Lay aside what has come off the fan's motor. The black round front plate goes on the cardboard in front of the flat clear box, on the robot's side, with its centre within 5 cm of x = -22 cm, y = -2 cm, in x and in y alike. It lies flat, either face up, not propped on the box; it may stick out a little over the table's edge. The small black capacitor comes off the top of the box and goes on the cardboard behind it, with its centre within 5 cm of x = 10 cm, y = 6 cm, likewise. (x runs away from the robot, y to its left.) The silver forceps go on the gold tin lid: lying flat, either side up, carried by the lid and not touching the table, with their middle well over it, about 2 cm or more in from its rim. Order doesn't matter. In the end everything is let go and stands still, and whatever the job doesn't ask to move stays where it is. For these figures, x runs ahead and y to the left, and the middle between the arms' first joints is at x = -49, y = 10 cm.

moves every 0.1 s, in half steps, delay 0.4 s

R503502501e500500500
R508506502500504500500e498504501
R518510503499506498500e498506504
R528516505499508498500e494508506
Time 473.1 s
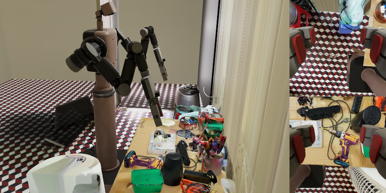C520 R517663586530595495487499401105e468621595 L541661793532595496489500401105e489620798

R537522509499510498500e493510508
R547526510498510497500e492512509
R554530510496512493500e490514510
R559536510495512491500e488518511
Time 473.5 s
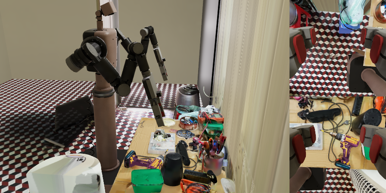C520 R521664587531595494486499401106e467622596 L541661793532595496489500401106e489620798

R566540510495510491500e488516511
R571542512492510491500e489516513
R573544515490508487500e486518515
R573544523491504484500e484520516
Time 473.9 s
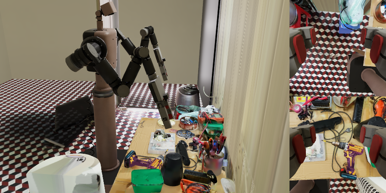C520 R533669589536593490478498403106e465624598 L541661793532595496489500401106e489620798

R573546530491500484500e484518516
R572548537489496485500e485516518
R571548551490492483500e483516519
R565548564493488483500e482518517
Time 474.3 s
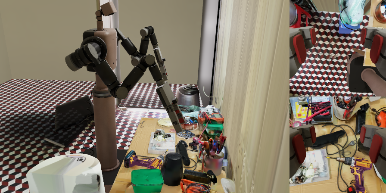C520 R551677593545588483471496404106e463628601 L541661793532595496489500401106e489620798

R558552580493484483500e480516518
R548552595493480483500e480518518
R534554607496476486500e480516518
R523558623499472487500e480516518
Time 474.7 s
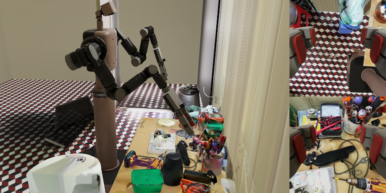C520 R568685603558579480475494403106e459632604 L541661793532595496489500401106e489620798

R508560629499470491500e480514518
R491562632501470495500e482512517
R477562629504470495500e483512514
R466562628503470498500e482512513
